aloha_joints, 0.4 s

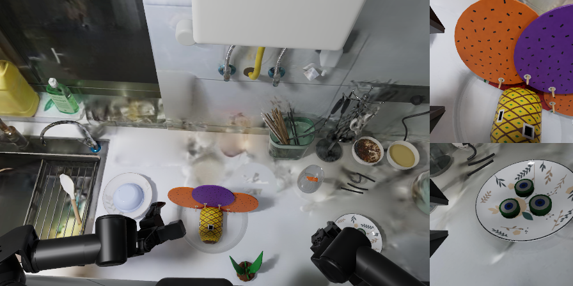R joints -58 -89 73 -137 97 -64 40, 344 -398 99, 53 -24 -81, -52 67 -53, 31. L joints -55 62 -80 -143 56 62 32, 365 120 79, 63 -29 -72, -77 -39 -51, 83. Camera 52 -26 1252, 45 0 -89, 5 -100 2
[-0.960, 1.080, -1.393, -2.499, 0.971, 1.084, 0.550, 0.78, -1.019, -1.557, 1.277, -2.391, 1.691, -1.114, 0.698, 0.29]

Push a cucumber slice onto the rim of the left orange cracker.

[-1.009, 1.114, -1.270, -2.407, 1.039, 1.167, 0.323, 1.00, -1.065, -1.518, 1.234, -2.245, 1.516, -1.214, 0.686, 0.35]
